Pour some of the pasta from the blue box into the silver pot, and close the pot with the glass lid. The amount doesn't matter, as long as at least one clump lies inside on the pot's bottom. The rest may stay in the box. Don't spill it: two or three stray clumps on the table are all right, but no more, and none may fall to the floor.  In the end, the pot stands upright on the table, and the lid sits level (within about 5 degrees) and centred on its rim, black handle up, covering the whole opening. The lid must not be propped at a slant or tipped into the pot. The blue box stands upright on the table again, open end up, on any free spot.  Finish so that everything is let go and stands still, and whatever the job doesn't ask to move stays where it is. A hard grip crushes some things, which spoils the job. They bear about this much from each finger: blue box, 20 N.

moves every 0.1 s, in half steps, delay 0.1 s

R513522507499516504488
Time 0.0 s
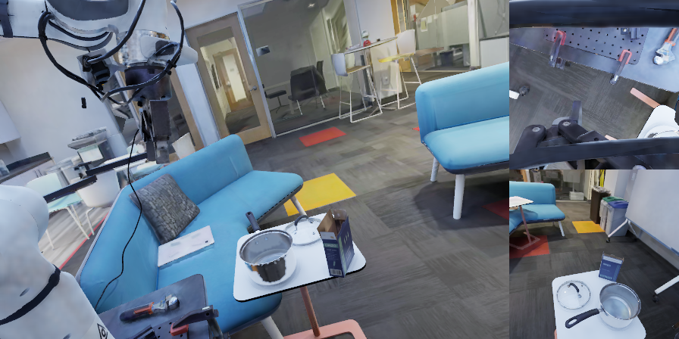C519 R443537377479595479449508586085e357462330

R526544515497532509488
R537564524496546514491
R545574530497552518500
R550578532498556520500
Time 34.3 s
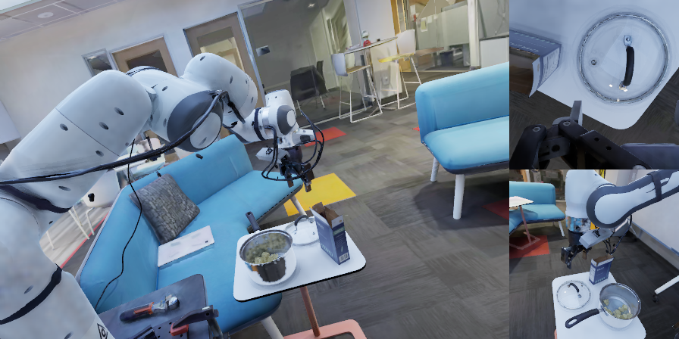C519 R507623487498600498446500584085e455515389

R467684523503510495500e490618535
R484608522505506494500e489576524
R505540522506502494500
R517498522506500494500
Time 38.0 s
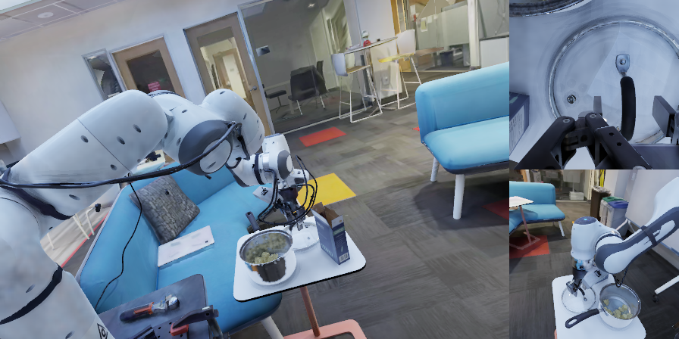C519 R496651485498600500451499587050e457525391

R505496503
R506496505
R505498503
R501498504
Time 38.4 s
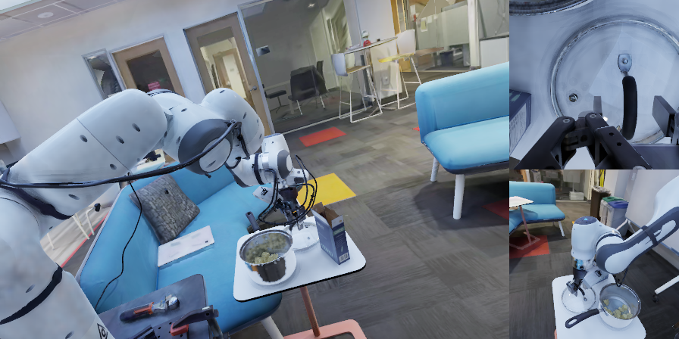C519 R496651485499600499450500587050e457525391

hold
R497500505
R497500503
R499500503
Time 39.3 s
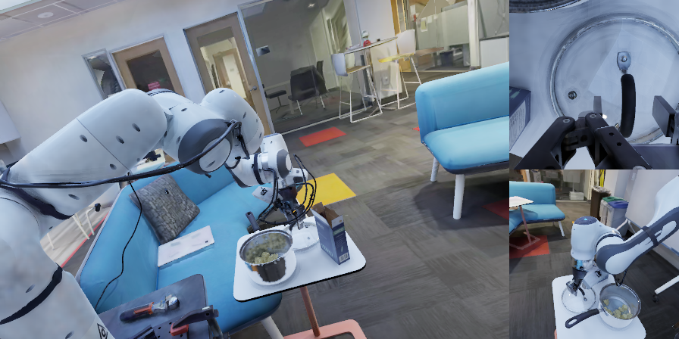C519 R496650485500600500449501586048e457524391

R500502500501500502460
R500502500501500502464
R500502500501500502474
R498502501500500500485
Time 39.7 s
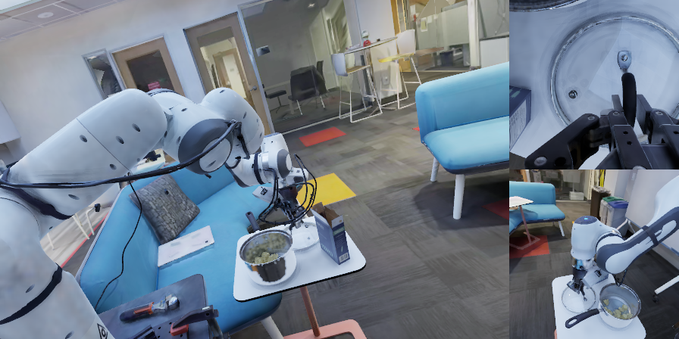C519 R496650485500600500450500586014e457524390

R498504501500500500488
R498504501500500500488
R498502501500500500488
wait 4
R497478505501500497490
R499456511505500494490
R498412515507500487490
R503372518509500482490
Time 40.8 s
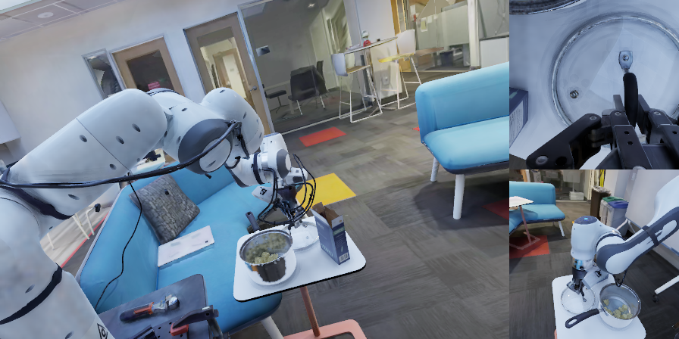C519 R495649486500600501450499586013e457523390

R499338504510500478490
R494324489509502476490
R486344469506502479490
R481372452505502482490
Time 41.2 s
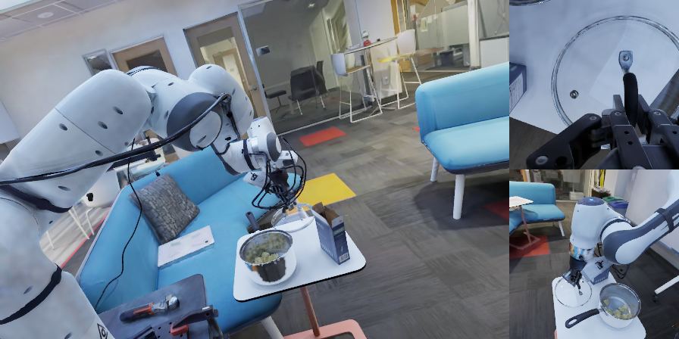C519 R495631491508599507450498586013e455511388

R478404442503502484490
R474426439502502487490
R466440427501502491490
R460446420504502492490
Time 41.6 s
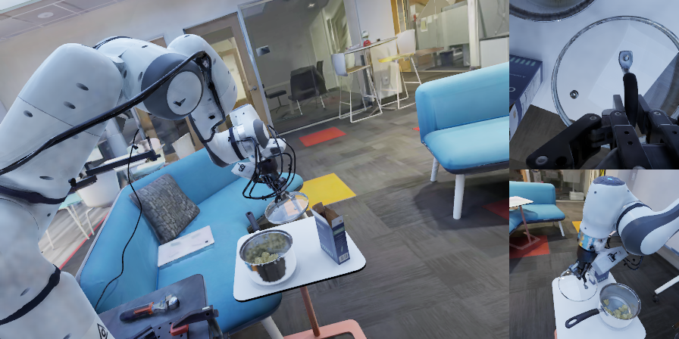C519 R490619486513599509450499586013e452496382

R457452411506502494490
R455456403506502494490
R454458399507502496490
R465460417506502494490
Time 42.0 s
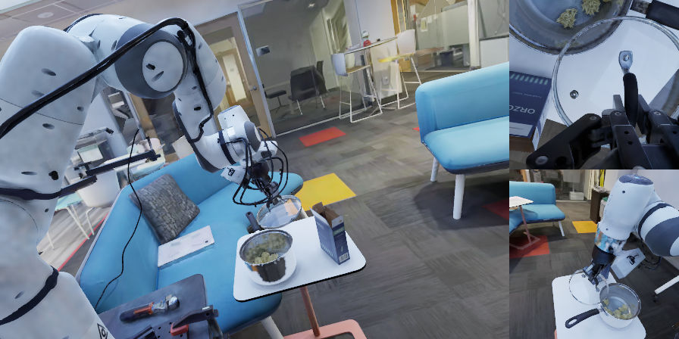C519 R483617476513598512450496586013e449487375

R468462418508502493490
R468464420508500493490
R468468420508500493490
R472468425508502493490
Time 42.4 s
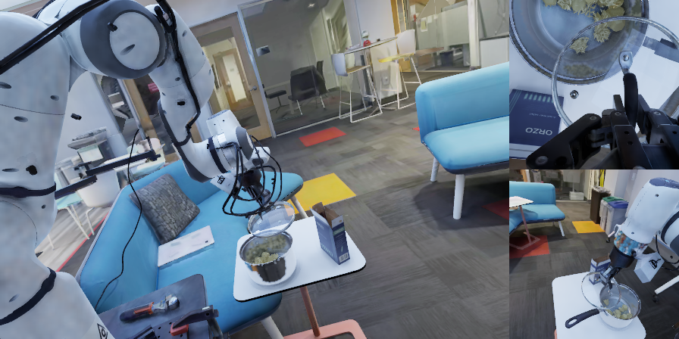C519 R476616465512598515449493586013e445479369

R488468447506502492490
R494468456505502490490
R501470464507502489490
R504470467507502489490
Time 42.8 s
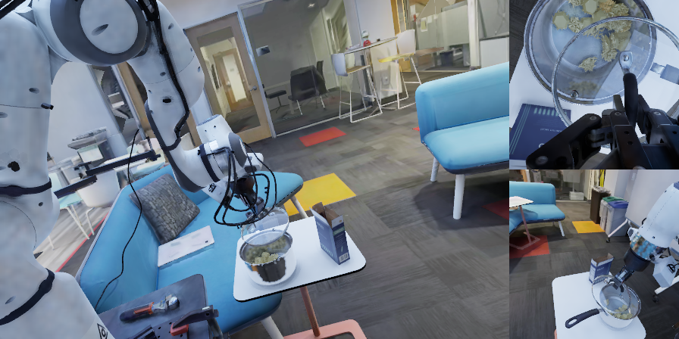C519 R470616457512598518449491585013e442475366

R507472468506502492490
R509472474506502492490
R510472480506502492490
R511472482506502492490
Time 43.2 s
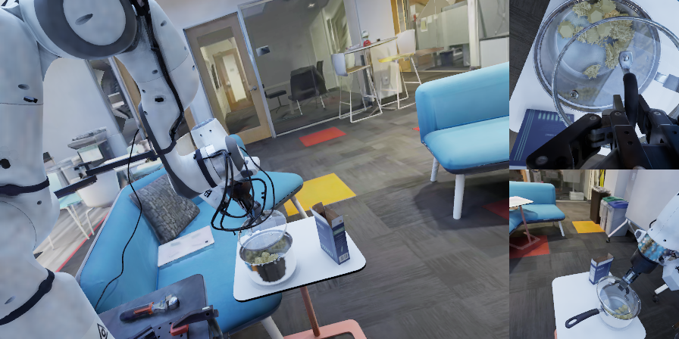C519 R468616453512597519448490585013e440473365

R511472482506502492490
R514472483505502490490
R517470486505504490490
R518470492503504491490
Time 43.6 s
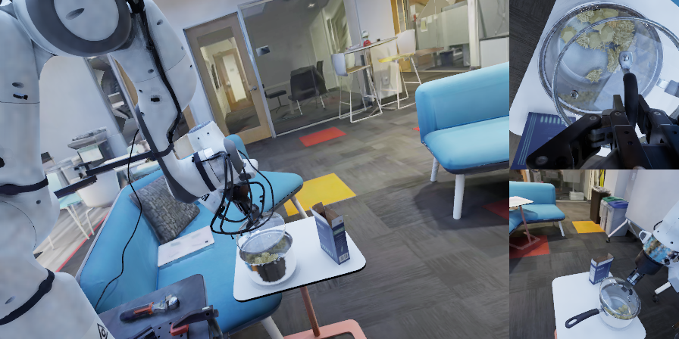C519 R466617450512597521448489585013e439472364

R519470500504504492490
R520470504504502492490
R520470504504502492490
R520470504504502492490
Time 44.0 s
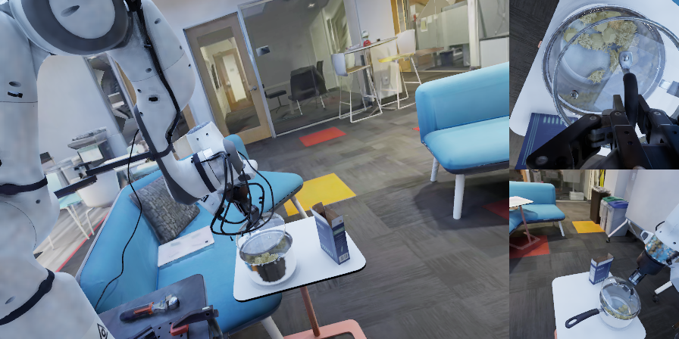C519 R467617449513597521448489585013e438471364

R518474503502502493490
R511482501501502496490
R504490499
hold
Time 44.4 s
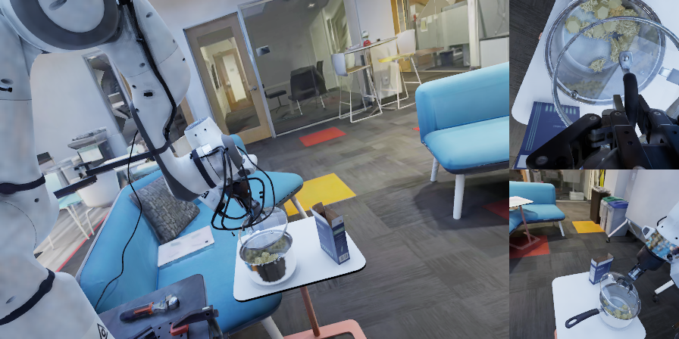C519 R469613450516596522448489585013e436469364

R497504499
R498506501
R498504501
R499504503
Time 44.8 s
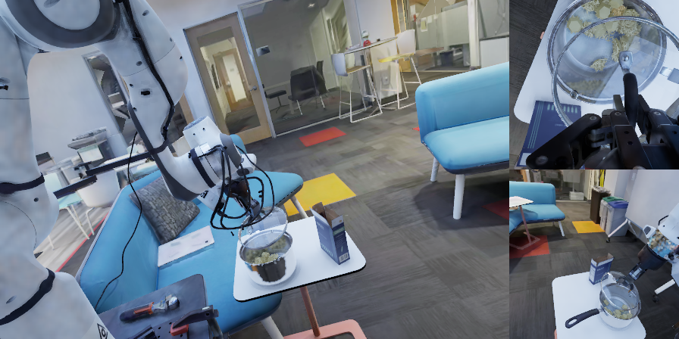C519 R469613449517596522449490585013e435469363

R499504504
R499504504
R499504504
R499504503
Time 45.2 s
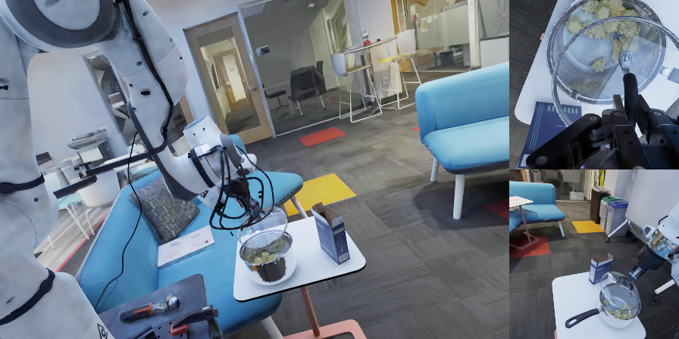C519 R469613449517596522449489586013e435469364

R499504503
R497518499
R494532495
R496544495
R497550499
R501544502
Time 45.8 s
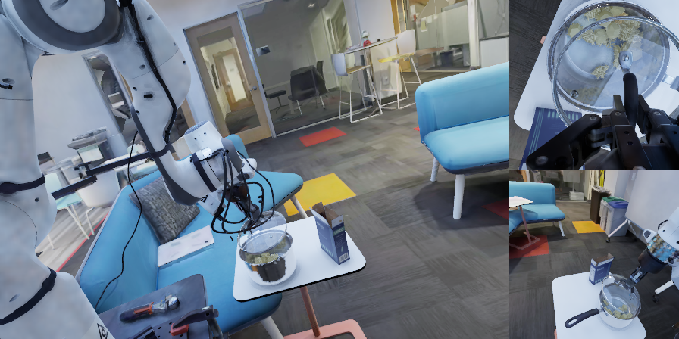C519 R467616447516596521449490585013e436470365

R504536505
R503524503
R501514497
R501508496
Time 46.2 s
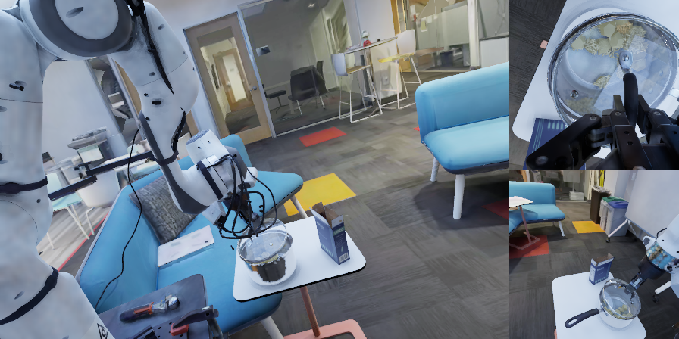C519 R466621446515597521449489585013e438473368

R500504494499500498490
R501508496494500502490
R501512496489500506490
R501516497482500510490
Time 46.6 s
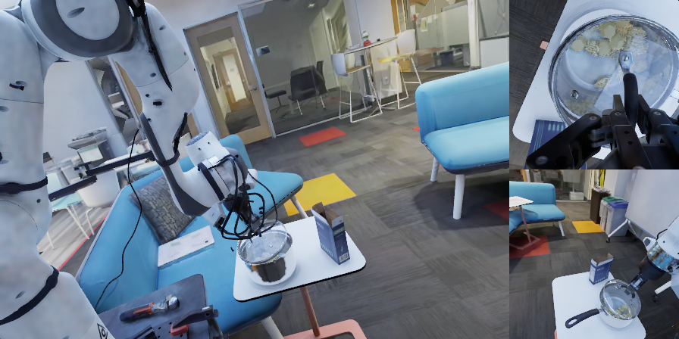C519 R466622446514597521449489585013e439473368

R503518497479500513490
R504522501477498514490
R508524504476498516490
R508522504481498512490
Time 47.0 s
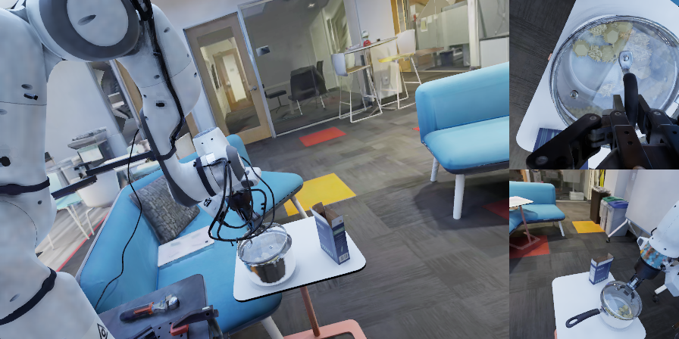C519 R466623446509599512450494586013e441474367

R506522506483498512490
R509522508483498512490
R509520508483500512490
R507516508487500511490
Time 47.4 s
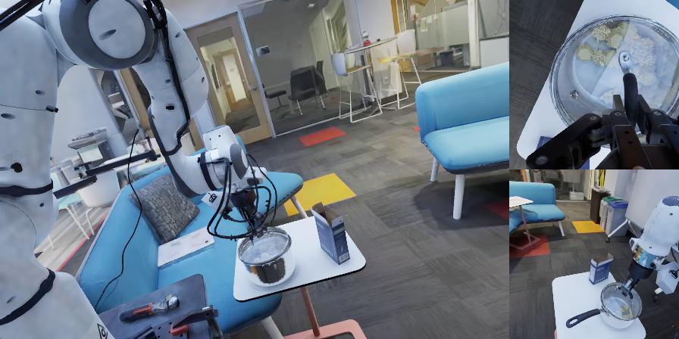C519 R467626447504600504450498586013e445477367

R504510507492500507490
R503506503495498504490
R503504501
hold
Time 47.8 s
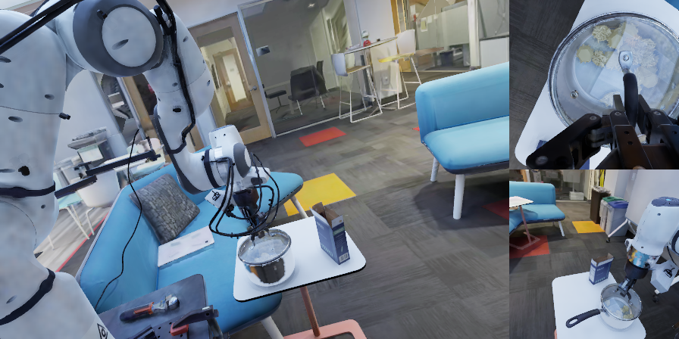C519 R467627448502600502450500586013e447480367

hold
hold
hold
hold
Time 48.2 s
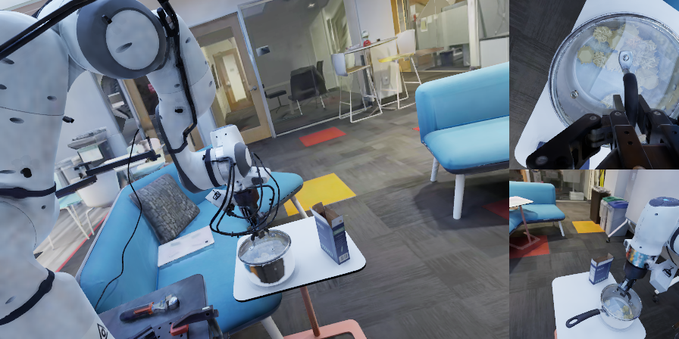C519 R467627448501600500449500586013e447480367

hold
hold
hold
R500500500500500500534
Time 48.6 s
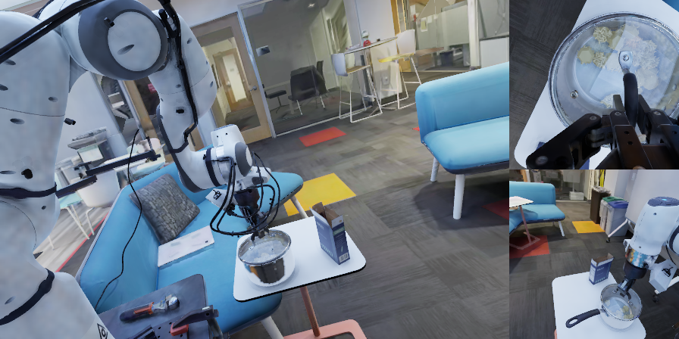C519 R467627448500600500449500586013e448481367

R500500500500500500533
R500498500500500500532
R501498496500500500522
R500490494498500501512
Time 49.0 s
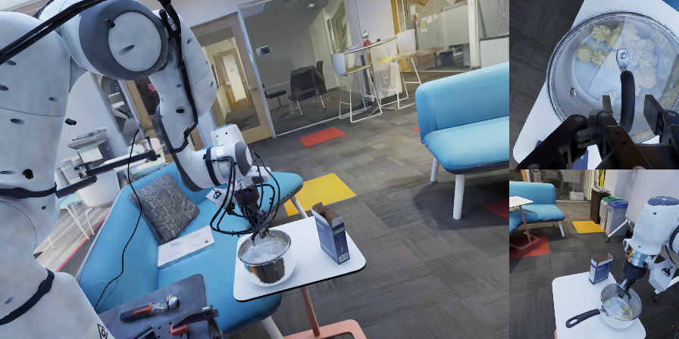C519 R468627448501600500449500586038e448481367

R500480494
R500456492
R500434492
R500414487
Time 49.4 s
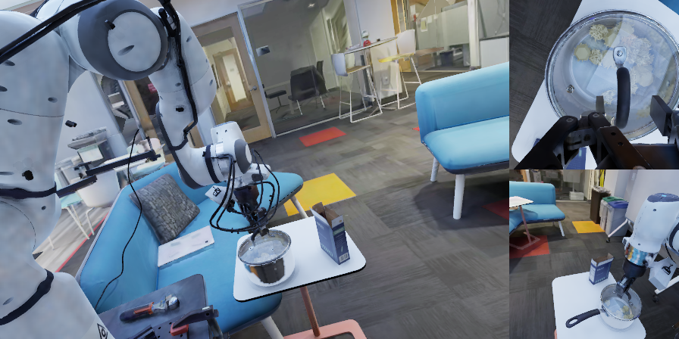C519 R467624450500600501449499586045e448480365

R501402483
R499426477
R495454470496502495500
R490480468
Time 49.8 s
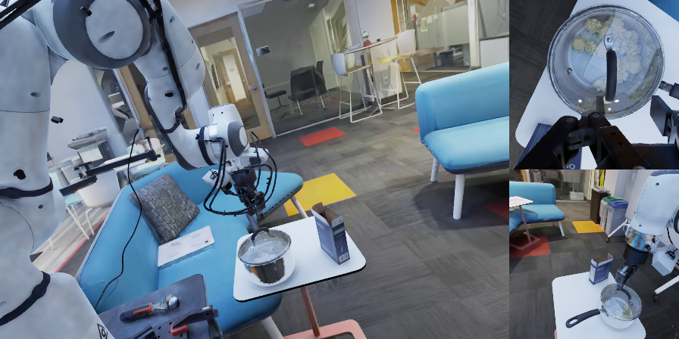C519 R469613452499600502449498586045e444475362

R487494466
R488496470
R492496473
R495494478
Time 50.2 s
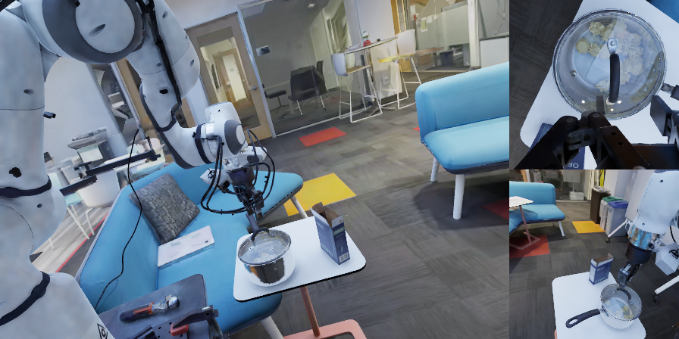C519 R468612450500600500449499586045e442473361

R498492488
R501494496
hold
R501502504
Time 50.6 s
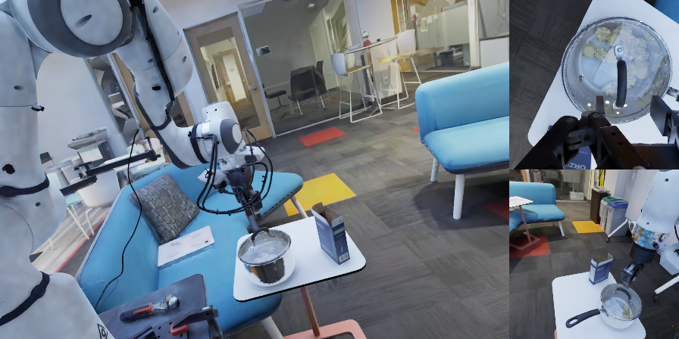C519 R467611447501600499450501586045e440471361

R501504504
R501504504
R501504504
R499504504
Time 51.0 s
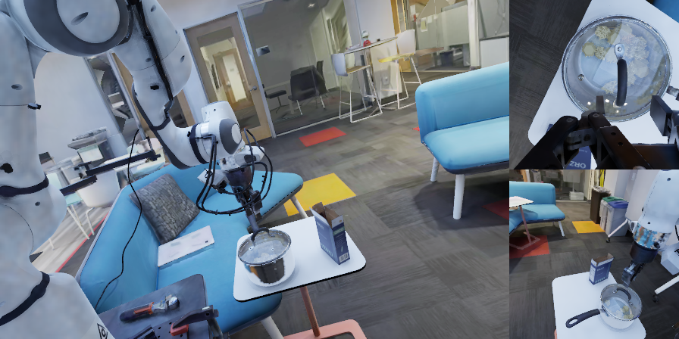C519 R468610447501600500450501586045e439471361

R499504504
R499504504
R499504504
R497504505
R497504505
R499504504
R499502504
R501502504
R503500503
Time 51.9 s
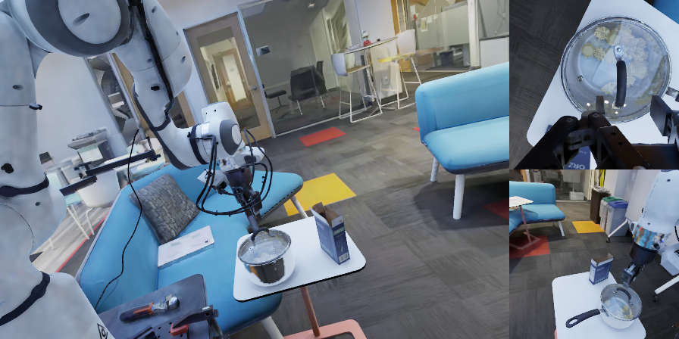C519 R467611447501600500449501586045e440471361

R503500503
R503498503
R503498503
hold
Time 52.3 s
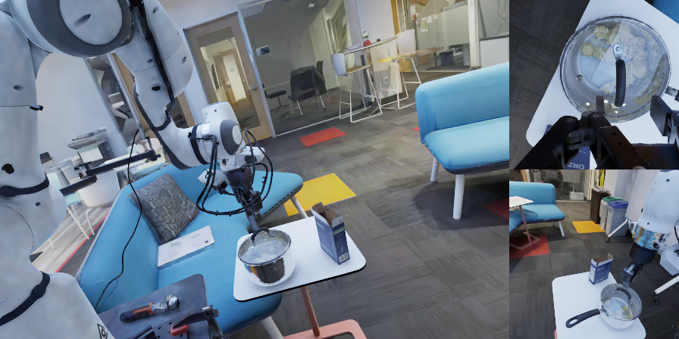C519 R467611447501600500450500586045e440471361

done
